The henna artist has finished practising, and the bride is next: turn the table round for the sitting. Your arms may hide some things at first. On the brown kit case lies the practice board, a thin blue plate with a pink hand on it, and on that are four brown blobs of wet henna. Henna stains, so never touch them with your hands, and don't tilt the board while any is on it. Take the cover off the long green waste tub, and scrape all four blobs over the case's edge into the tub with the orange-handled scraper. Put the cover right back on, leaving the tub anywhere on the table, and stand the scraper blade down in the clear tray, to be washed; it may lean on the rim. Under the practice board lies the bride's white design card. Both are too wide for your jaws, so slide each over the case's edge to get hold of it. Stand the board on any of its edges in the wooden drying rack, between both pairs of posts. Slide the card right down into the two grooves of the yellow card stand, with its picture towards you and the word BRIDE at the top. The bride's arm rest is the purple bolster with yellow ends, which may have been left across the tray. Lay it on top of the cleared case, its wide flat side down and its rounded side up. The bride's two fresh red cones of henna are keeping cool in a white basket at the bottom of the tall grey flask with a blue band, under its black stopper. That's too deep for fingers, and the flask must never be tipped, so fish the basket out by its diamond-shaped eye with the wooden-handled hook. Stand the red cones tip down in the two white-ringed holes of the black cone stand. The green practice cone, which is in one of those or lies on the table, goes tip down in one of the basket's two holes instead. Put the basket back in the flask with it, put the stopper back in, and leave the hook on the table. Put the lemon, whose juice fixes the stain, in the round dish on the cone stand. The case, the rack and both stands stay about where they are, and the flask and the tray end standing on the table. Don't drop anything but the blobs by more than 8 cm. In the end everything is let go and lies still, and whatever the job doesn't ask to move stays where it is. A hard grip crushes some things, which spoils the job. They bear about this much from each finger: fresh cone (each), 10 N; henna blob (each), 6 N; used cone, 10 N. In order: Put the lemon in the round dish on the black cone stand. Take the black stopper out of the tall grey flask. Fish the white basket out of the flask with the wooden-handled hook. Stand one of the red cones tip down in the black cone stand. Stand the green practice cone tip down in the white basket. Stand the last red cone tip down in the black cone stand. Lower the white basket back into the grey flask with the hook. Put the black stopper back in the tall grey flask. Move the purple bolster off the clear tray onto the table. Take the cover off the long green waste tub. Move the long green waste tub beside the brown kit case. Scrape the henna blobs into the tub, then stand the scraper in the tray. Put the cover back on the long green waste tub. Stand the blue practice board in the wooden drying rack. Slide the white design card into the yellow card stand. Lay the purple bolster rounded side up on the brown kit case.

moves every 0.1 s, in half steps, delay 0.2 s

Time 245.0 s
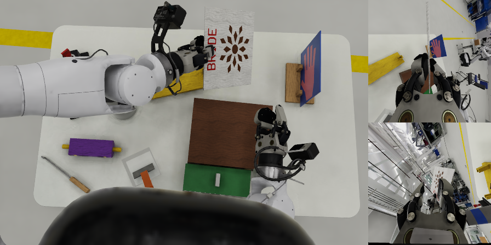C578 R551710307512506599447585501035e550691168 L511694338570553548571438466003e406618282

L474496519506528523498
L476498517506528523498
L473502515507526525498
L477504512507528525498
L477506512507528525498
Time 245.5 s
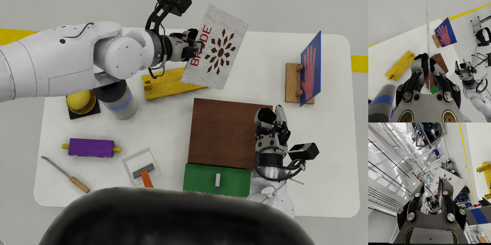C578 R551710307512506599447585502035e551691168 L505694340567567532570456444003e408611282

L477508512507528525498
L477510512504528524498e523498506
L477512512504528524498e523502506
L479514510506526523498
L481518506507528525498
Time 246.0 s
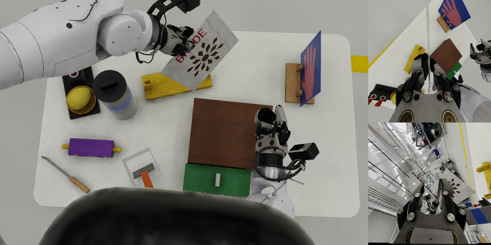C578 R551710307512506599447585502035e551691168 L499697342558580518559474424003e414608283

L479518506505528526498
L479516510505528526498
L479518508507528525498
L479520506506528523498
L480522504504526524498
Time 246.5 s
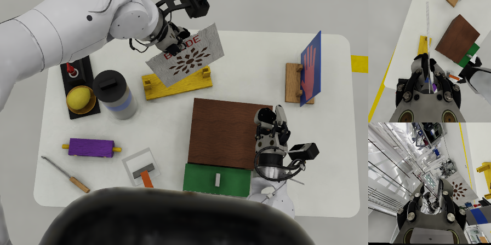C578 R551710307512506599447585502035e551691168 L494701342541591508540490409003e423608284

L481522508504524524498
L486526505504516516498
L492526505501508508498
L494522501
L496518502e496518504
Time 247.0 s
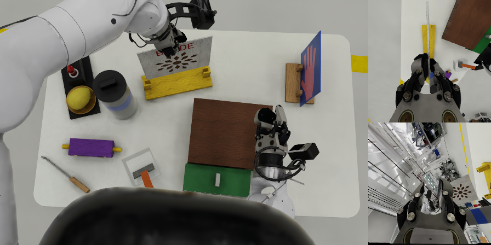C578 R551710307512506599447585502035e551691168 L491707343528596504523498403003e430610285

L498516504
L500516504
L498514504
L500516502
L498510502
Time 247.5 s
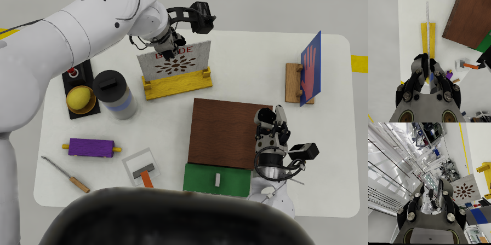C578 R551710307512506599447585502035e551691168 L491711343527596504522497403003e431614286

L498506502
L498502504
L498500504
hold
hold
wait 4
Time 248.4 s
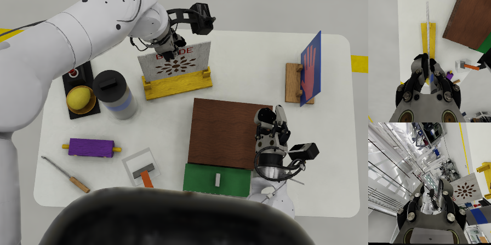C578 R551710307512506599447585502035e551691168 L490713343527596504523498403003e431615286

L500506500502500502498
L502510500
L504514496
L504514498
L502514500
L502514500
L500516500
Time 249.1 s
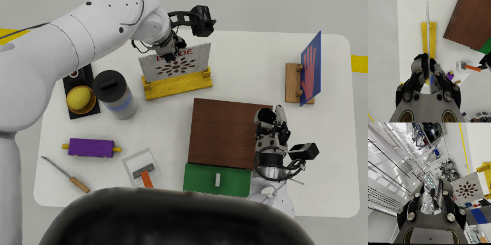C578 R551710307512506599447585502035e551691168 L491716343526596505523499403003e432616286

L500516500
L500520500
L500522500
L500524500
L500524500
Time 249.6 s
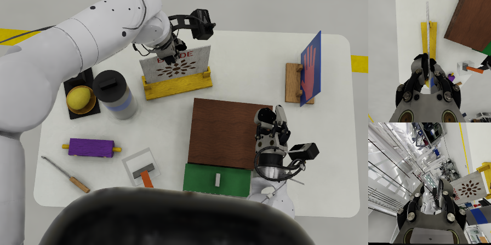C578 R551710307512506599447585502035e551691168 L491720343526596505523499403003e433619287

L500518498
L500514498
L502514500
L502516500
L502510500
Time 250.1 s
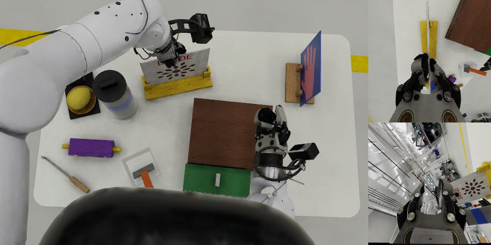C578 R551710307512506599447585502035e551691168 L491725343526596505523499403003e434622287

L500508500
L500510500
L500508498
hold
hold
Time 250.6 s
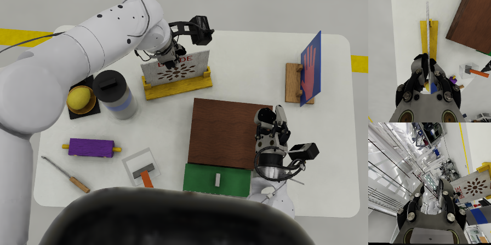C578 R551710307512506599447585502035e551691168 L491727343526596505523499403003e434624287

hold
L502500500502500502533
L502500500502500502533
L502500498500502500524
L500500500500500500506
hold
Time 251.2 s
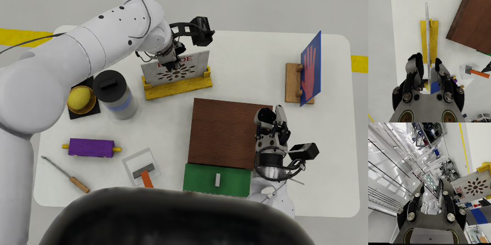C578 R551710307512506599447585502035e551691168 L491727343526596505523499403034e435624287

hold
hold
L494456497
L489412495
L488420477502502500509
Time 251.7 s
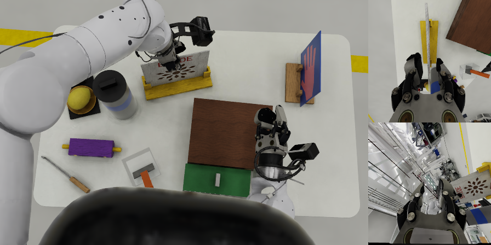C578 R551710307512506599447585502035e551691168 L490725342525597505523499403034e433621287

L485456449502504502509
L486482439498506502506
L486486441498506502512e457472490
L483490435500504502511e453476489
L486490427498506500507
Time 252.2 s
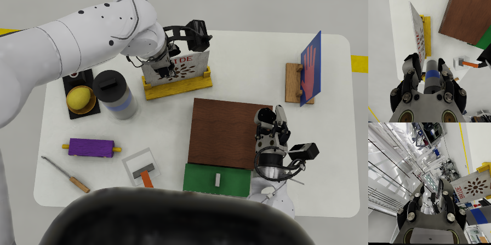C578 R551710307512506599447585502035e551691168 L486714332523597505521500402047e424608284

L493492454
L491492457500502500511
L484494443500504502511
L482494427500506502507
L489494457
